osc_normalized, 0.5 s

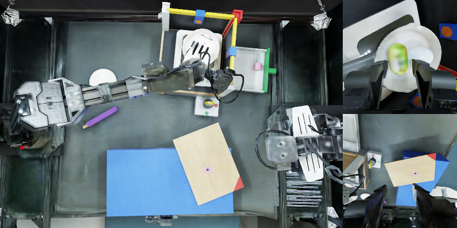R -32 -256 297, -6 32 -95, -99 -15 1, 45. L 241 -93 157, 52 -25 -82, 73 -37 58, 36. Camera -4 5 848, 8 -2 -100, 0 -100 2

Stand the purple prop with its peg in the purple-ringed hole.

[0.000, 0.000, 0.000, 0.000, 0.000, 0.000, -0.41, -0.132, 0.327, 0.044, 0.117, 0.186, 0.288, -0.15]
